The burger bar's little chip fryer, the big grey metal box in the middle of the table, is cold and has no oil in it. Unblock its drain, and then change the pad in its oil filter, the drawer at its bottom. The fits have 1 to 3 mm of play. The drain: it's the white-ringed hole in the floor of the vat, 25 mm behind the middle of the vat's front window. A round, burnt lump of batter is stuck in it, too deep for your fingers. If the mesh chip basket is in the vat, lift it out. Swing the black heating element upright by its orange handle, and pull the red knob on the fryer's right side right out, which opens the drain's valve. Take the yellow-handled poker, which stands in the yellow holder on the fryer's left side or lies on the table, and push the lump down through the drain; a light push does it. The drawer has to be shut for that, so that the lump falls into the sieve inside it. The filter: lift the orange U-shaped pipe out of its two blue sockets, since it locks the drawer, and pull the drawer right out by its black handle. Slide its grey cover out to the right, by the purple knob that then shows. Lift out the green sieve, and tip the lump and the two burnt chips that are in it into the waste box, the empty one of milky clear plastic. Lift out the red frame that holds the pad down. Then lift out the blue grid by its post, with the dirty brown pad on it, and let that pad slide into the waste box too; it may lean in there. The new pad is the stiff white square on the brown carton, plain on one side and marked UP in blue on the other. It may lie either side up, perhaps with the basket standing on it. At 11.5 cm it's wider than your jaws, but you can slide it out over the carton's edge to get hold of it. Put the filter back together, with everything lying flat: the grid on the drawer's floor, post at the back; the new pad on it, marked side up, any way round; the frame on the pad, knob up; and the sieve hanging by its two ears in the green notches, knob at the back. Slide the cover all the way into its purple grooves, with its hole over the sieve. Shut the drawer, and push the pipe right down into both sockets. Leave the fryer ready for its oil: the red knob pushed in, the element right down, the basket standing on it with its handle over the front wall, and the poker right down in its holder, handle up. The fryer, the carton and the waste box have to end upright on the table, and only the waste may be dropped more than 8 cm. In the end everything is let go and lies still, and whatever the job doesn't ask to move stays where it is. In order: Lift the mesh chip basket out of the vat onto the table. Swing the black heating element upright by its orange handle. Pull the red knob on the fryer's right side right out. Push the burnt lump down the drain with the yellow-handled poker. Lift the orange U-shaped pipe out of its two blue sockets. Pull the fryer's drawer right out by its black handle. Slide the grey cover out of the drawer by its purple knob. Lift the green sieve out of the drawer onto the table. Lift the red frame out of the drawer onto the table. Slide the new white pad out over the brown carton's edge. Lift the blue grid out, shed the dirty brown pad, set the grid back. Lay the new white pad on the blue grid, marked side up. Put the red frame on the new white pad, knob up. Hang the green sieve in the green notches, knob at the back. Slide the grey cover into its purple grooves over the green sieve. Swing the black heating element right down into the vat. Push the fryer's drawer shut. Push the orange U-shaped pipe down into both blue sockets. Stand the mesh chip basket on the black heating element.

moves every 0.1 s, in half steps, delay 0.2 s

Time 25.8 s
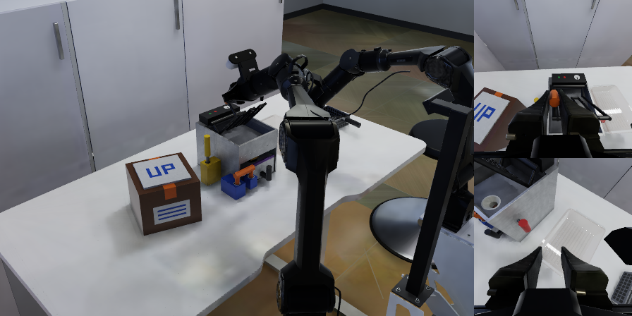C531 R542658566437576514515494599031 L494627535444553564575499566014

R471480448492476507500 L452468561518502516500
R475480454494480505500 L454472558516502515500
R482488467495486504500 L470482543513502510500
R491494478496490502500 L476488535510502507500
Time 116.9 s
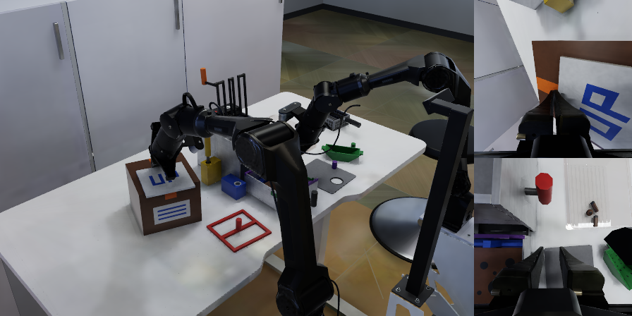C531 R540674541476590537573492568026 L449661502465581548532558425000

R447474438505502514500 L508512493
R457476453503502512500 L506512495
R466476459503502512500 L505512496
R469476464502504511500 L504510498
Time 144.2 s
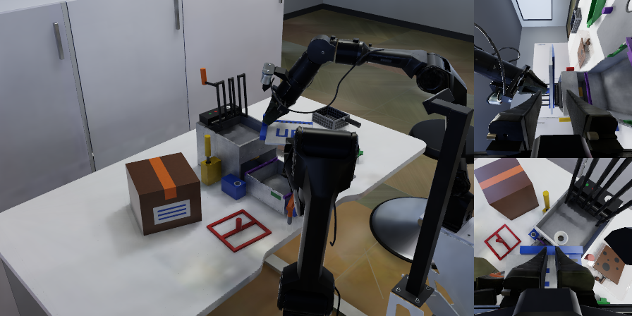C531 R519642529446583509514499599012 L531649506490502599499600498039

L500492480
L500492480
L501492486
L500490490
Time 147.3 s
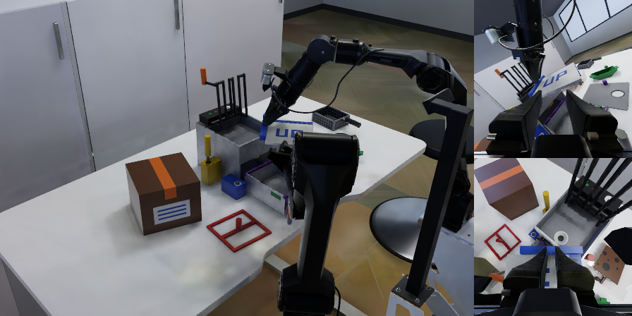C531 R519642529446583509514499599012 L533648503499500600587549501039

L503516522494518448500
L502514531495518449500
L497508540499516454500
L496504545500516460500
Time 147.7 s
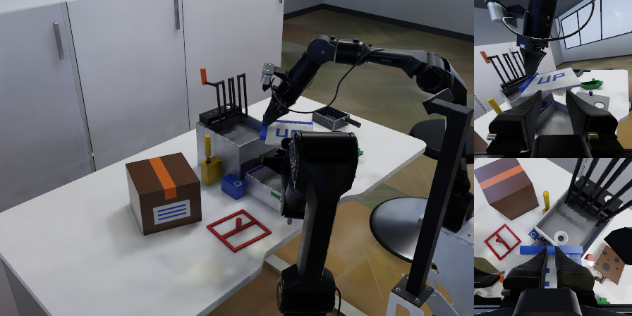C531 R519642529446583509514499599012 L534649505507501600597522492039

L494502541499510474500
L491502536500506487500
L490502530
L488504529
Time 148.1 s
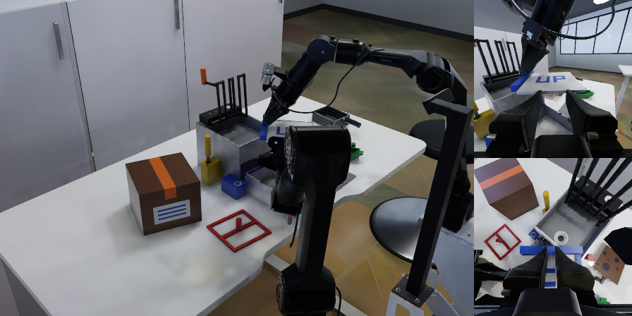C531 R519642529446583509514499599012 L534649510514499599599502486039

L492504521
L492506514
L494508508
L494510508
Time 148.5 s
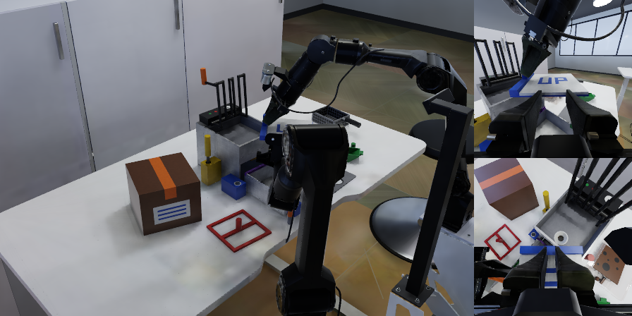C531 R519642529446583509514499599012 L533648513515497599599501485039

L493510492
L492510481
L492508474
L494504471
L496498472
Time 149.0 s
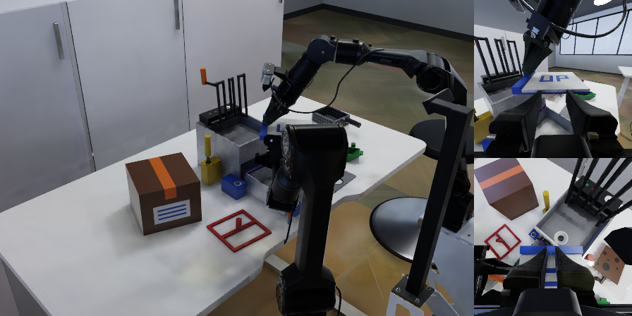C531 R519642529446583509514499599012 L532650512515499599599501485039

L498498476
L497498478
L498498483
L498498483
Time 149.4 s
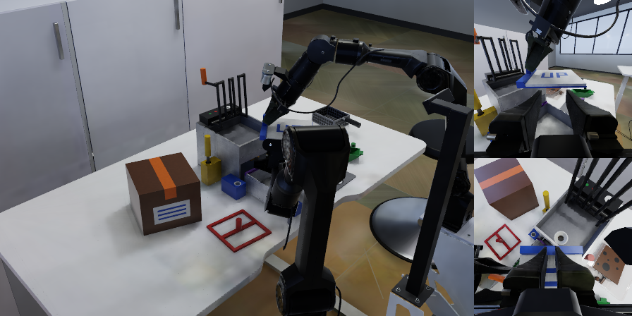C531 R519642529446583509514499599012 L531650508515499599599501485039

L499498482
L498498483
L498498489
L500498493
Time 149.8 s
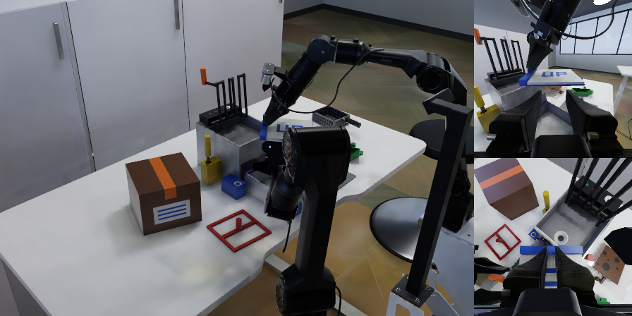C531 R519642529446583509514499599012 L531650506515499599599501485039

L501500496
L501500496
hold
hold
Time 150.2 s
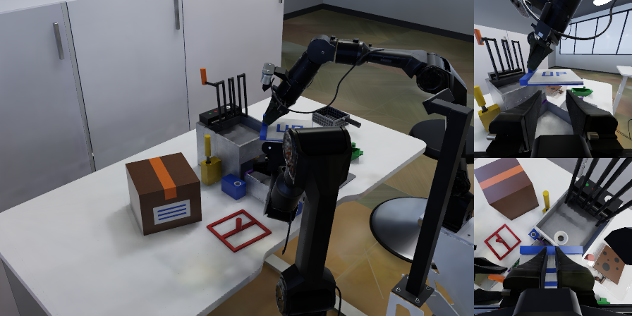C531 R519642529446583509514499599012 L531650505515499599599501485039

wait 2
L474510505492490507491
L449520512485480514491
R511496498499514502490 L425532514477470520494
R522490497499526504490 L411534516472466524500
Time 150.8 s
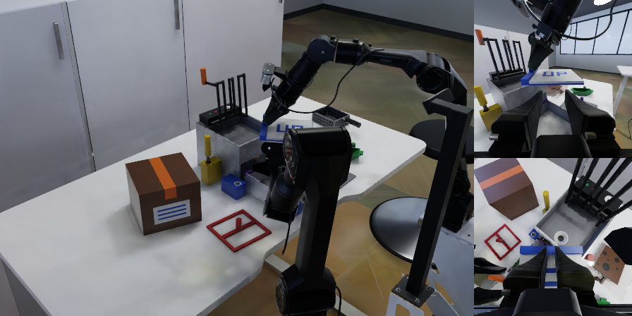C531 R519642529446583509514499599012 L529650505513500599599502487034

R520490497499524504490 L432522511481474518500
R520486497501530508490 L431522506477474518500
R520488497500534510490 L426526502474474518500
R517492500500530510490 L439520502479478514500
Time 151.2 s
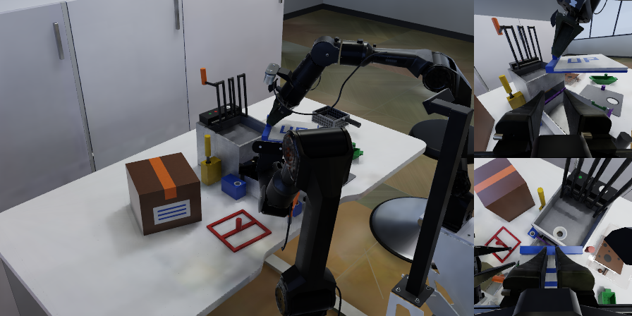C531 R521642529447584513525500597012 L518656506498514599599511500031

R513498502500532510490 L436524495475478514500
R512504501502534511490 L430526490471476516500
R508504503501528508490 L443520493476480512500
R502516501503530510490 L441524486473480510500
